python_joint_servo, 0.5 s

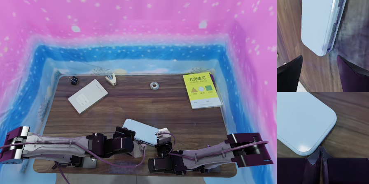R joints 97 72 21 -25 54 70, 95 -117 20, 79 25 -56, 32 -95 2, 0. L joints -84 68 38 -26 -25 27, 113 61 86, 47 -45 -76, -82 10 -57, 62. Camera -90 -18 891, 49 2 -87, 3 -100 -1
right.servo_j([1.693, 1.253, 0.374, -0.432, 0.945, 1.225])
right.gripper.move(0.000)
left.servo_j([-1.466, 1.195, 0.661, -0.457, -0.438, 0.479])
left.gripper.move(0.062)

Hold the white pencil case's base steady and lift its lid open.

left.servo_j([-1.478, 1.267, 0.503, -0.182, -0.477, 0.696])
left.gripper.move(0.061)
